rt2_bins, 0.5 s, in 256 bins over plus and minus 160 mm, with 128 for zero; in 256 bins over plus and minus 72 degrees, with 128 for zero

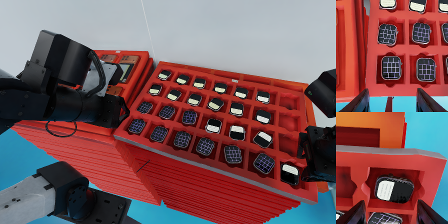R 206 -176 24, 0 10 -100, -100 -3 -1, 52. L 202 270 140, 57 -4 -82, -7 -100 0, 47. Camera -19 30 465, 57 27 -77, 27 -95 -14

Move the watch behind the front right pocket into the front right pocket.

0 128 128 171 128 129 128 120 128 128 128 128 128 128 134
